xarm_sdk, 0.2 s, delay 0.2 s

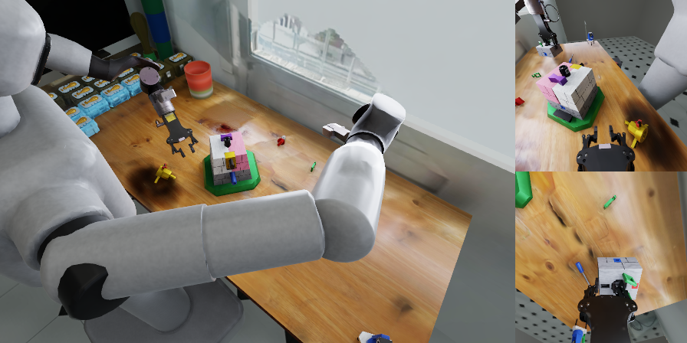R 530 -330 95, 0 0 -100, 90 -44 0, 31. L 341 156 60, -14 -76 -64, -98 18 1, 29. Camera 49 -447 735, 45 43 -78, 69 -73 0
right.set_servo_cartesian([530.1, -330.4, 94.9, -180.0, 0.1, 64.1])
right.set_gripper_position(371)
left.set_servo_cartesian([341.4, 156.1, 59.8, 179.2, -50.3, -99.8])
left.set_gripper_position(347)

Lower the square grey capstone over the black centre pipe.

right.set_servo_cartesian([504.5, -265.9, 146.5, -180.1, -0.3, 79.9])
right.set_gripper_position(0)
left.set_gripper_position(349)
